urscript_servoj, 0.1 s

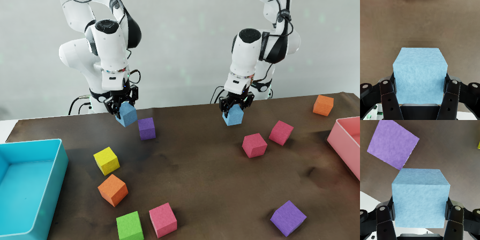R joints 19 -43 7 -167 5 126 -17, 270 -271 116, 0 0 -100, 64 -77 0, 61. L joints -17 -25 -29 -157 -15 134 -36, 287 168 76, 0 1 -100, 13 -99 -1, 61. Camera 963 -139 728, -71 9 -70, 12 99 0
servoj([0.3343, -0.7459, 0.1222, -2.9087, 0.0787, 2.1970, -0.2887]) # right
rq_move(76) # right
servoj([-0.2963, -0.4419, -0.4988, -2.7430, -0.2556, 2.3425, -0.6354]) # left
rq_move(76) # left

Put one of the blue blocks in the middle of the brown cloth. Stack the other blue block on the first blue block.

rq_move(192) # right
servoj([-0.3184, -0.5649, -0.4547, -2.6963, -0.2713, 2.1773, -0.6070]) # left
rq_move(193) # left
